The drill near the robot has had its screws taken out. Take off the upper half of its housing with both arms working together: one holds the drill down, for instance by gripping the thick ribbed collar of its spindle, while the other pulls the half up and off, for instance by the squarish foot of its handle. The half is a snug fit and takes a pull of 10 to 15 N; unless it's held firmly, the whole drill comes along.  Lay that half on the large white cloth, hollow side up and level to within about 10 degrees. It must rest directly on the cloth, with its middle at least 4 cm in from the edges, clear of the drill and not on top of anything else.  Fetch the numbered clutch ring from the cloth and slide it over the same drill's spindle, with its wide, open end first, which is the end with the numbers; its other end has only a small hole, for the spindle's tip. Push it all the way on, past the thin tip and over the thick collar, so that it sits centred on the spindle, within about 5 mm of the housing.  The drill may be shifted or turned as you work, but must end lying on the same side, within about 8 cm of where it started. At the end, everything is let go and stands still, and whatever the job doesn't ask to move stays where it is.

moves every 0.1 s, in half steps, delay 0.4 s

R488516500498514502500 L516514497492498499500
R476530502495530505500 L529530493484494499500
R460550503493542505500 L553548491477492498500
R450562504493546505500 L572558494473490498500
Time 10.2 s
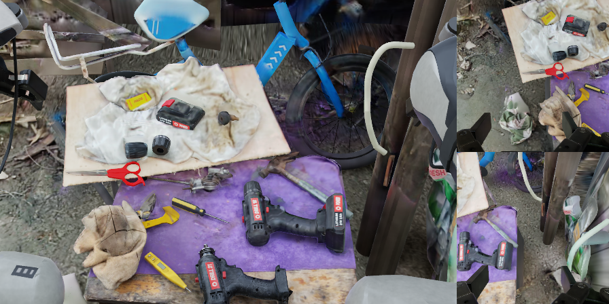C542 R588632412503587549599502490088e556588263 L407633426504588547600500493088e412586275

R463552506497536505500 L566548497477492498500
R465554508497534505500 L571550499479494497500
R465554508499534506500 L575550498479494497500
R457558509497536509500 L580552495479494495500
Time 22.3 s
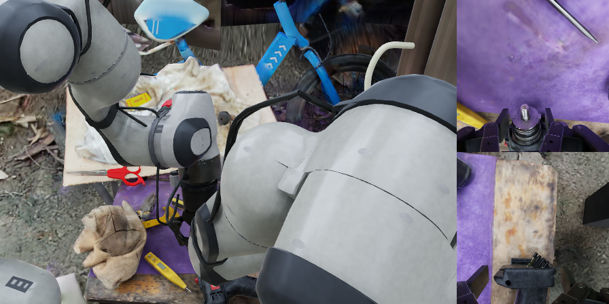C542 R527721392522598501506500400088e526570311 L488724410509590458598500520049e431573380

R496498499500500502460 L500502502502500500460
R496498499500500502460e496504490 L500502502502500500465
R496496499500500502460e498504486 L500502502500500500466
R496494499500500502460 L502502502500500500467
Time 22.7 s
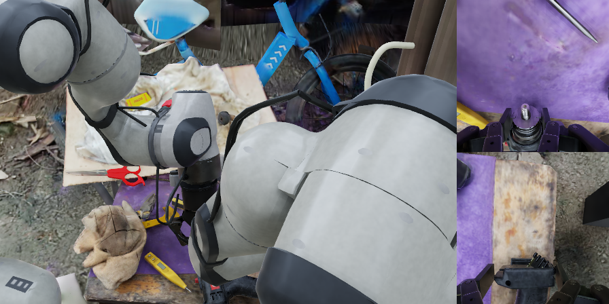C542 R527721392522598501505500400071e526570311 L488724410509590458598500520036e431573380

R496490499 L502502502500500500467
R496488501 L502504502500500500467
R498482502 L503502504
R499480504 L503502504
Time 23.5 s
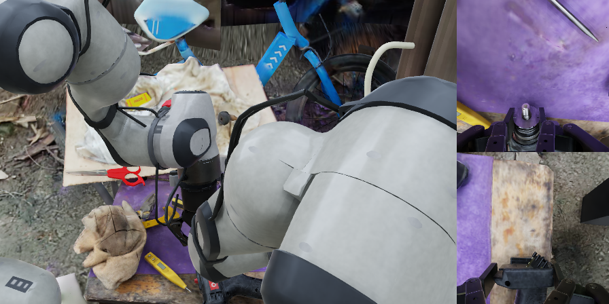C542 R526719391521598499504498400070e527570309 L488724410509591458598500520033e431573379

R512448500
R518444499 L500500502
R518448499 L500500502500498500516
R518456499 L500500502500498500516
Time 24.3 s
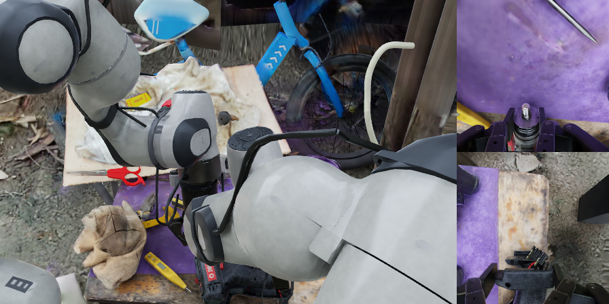C542 R525707391520598500503499400070e531573295 L488724410509591459598500520039e431573379

R507476505488510536490 L466442542514508475500
R501482504489510534490 L453436544516510475505
R496486503489510534490 L448438539518512475505
R496486503488510536490 L448436539518512473505
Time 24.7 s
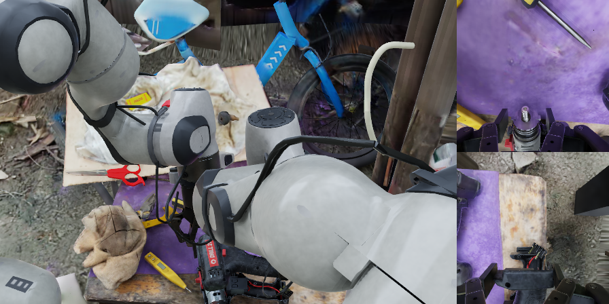C542 R527700393506600494497495400070e534573292 L488720416514591462598493520051e429571377

R496492503491506530490 L459450523515510479500
R495490509489508534490e505480544 L469444519518512475500
R494488511486512541490e510474559 L483436517521514468500
R493486517482516550490 L493424517526516461505
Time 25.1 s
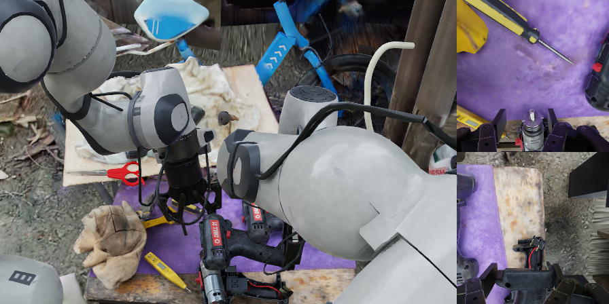C542 R527695394492599491493490401070e536571294 L481712425525592469596479516056e425567371

R492482526481518556490 L495416517528516459505
R487482531481518560490 L500414510530518459507
R480482536479520560490 L505412505528518459500
R476482538479520560490 L508416501528518459505
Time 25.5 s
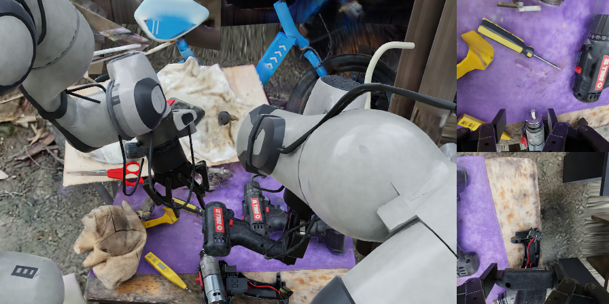C542 R527693394480597487490485402070e538569296 L480705430538589476593464510056e422564364

R472482541481520560490 L510418498530518459500
R469480544481520560490 L510424496529518457505
R469480546483520559490 L511430494529518457500
R467480548483520559490 L513438490529516457500
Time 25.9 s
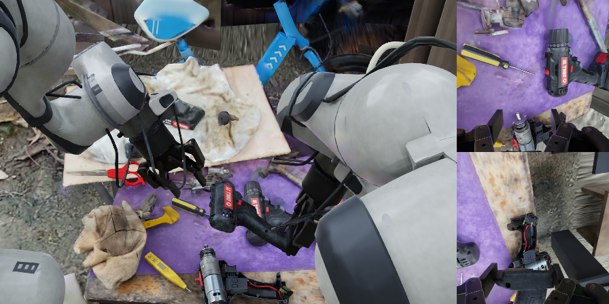C542 R526688396454587482485472405070e543564308 L482692435557581487581442496064e421561355

R466480552484522561490 L516442487529516455500
R464480554484522561490 L520446485529516455505
R465482556486524561490 L521448482529516455505
R465484558485524559490 L526450484531516454507
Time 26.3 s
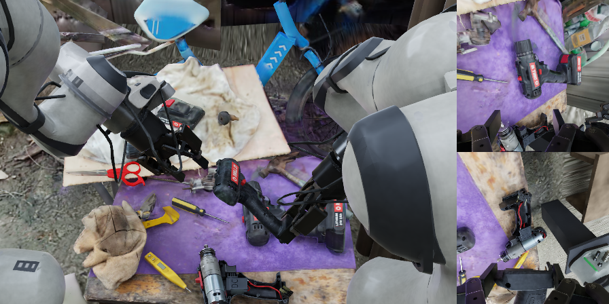C542 R523685399435574480485461409070e550561319 L484683436571570493568429483068e421560350

R463484559485524559490 L530450483531516454500
R463486561485524559490 L533454480531516454500
R462486563485524559490 L537460480531516452500
R464490563487524557490 L538468482529514455505
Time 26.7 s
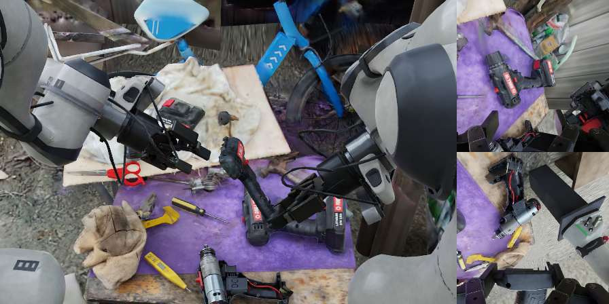C542 R517681405416551481488449415070e560560334 L488676435586551497547419466074e419560349

R467492560488524553490 L536478484523512458505
R475494557491522546490 L533486489520510462505
R480496550492520540490 L527490492517508467500
R485496545495518533490 L521492494514508473500
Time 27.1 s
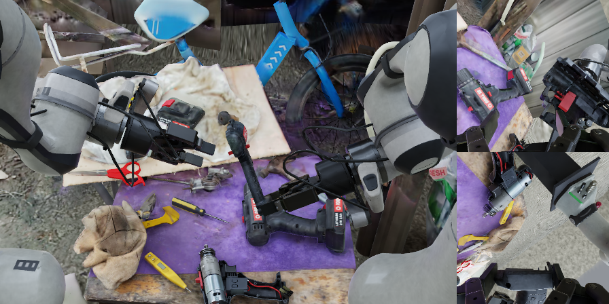C542 R512679409406532485493440420070e568561345 L493669432594535497529417452075e419560351

R489496542497518529490 L519492495512506476500
R488496540498518527490 L518490497511506478500
R490496538498518525490 L518488499511504478500
R490498536498516525490 L518490501511504478500
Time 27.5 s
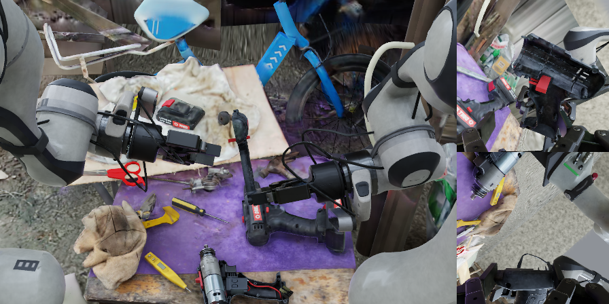C542 R508678414402514489499434425070e576565357 L497668430598521495514419444080e418561356

R495500531499514520490 L515492504509504480500
R499502529501514516490 L511494504506504485500
R500502526502512514490 L508496509504502489500
R502500524502512512490 L506494511503502491500
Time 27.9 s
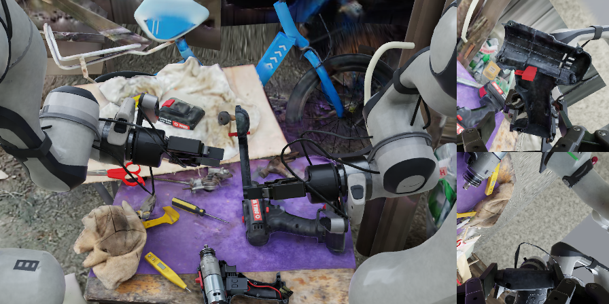C542 R506677416400506492502432426070e579568361 L499667428599514494507420440080e418562359

R504498522504512512490 L504492512503502491500
R504500522504512510490 L504492512503502491500
R503502516501510508490 L504496510501500492500
R502502510501506506490 L501500508
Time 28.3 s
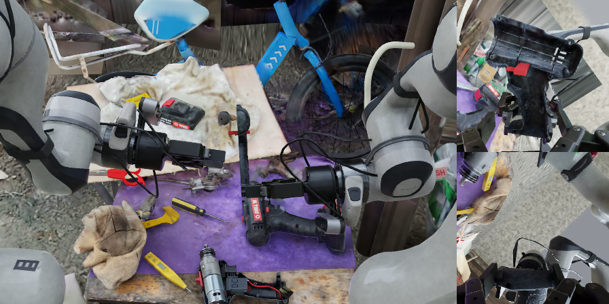C542 R505677417400504493503432427070e581569363 L500667428599512493506421439080e417562361

R499500504 L503502504
R496498501
R494498501
R496498499 L502496498
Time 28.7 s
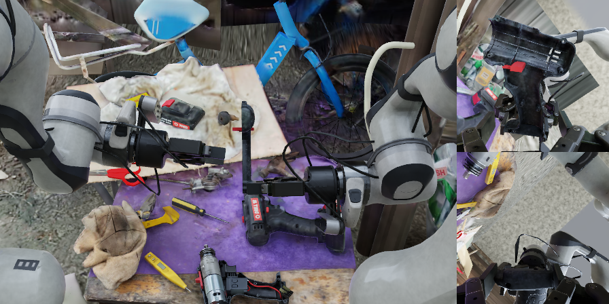C542 R506677420400501498501433426070e583570364 L500666429599509493503421438080e417563363

L501496496
L501496496
L501496496
L501496496
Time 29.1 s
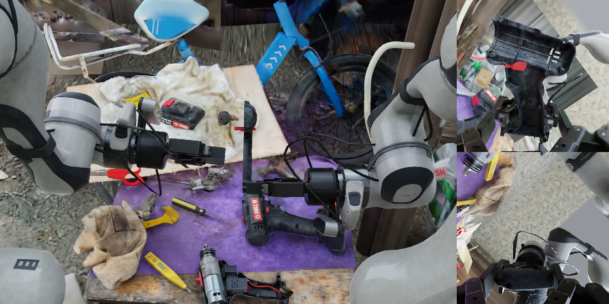C542 R505677420400499498502433426070e584571365 L500667429599508493502421439080e417563365

L499498496
L499498496
L499498496
L498498498
L498498498
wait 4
L497502496
L497502496
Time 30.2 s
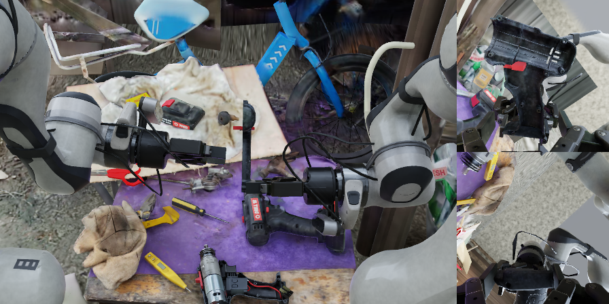C542 R505677420400499498502433426070e584571365 L501666429599508493502421438080e417563364

R499500496 L497504496
R499502496 L497502496
L500502498
hold
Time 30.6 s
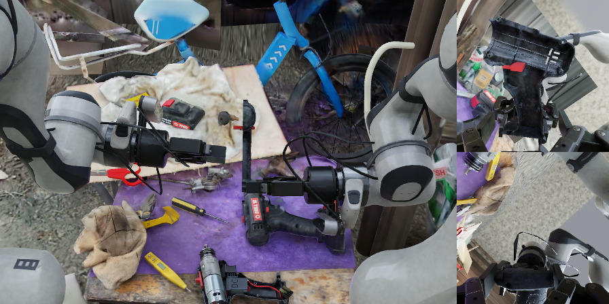C542 R506677420400500498502434425070e584571365 L500666429599508493502422438080e417563364

hold
hold
hold
hold
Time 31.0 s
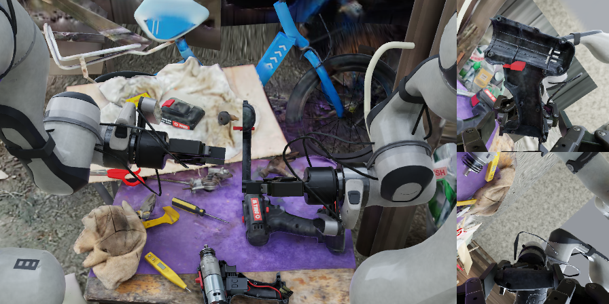C542 R506677420400500498502433426070e583571365 L500666429599508493502421438080e417563364

L516502499
L528504499502498498500
L540504497501496496500
L542506497503496495500
L536508496
L530510497
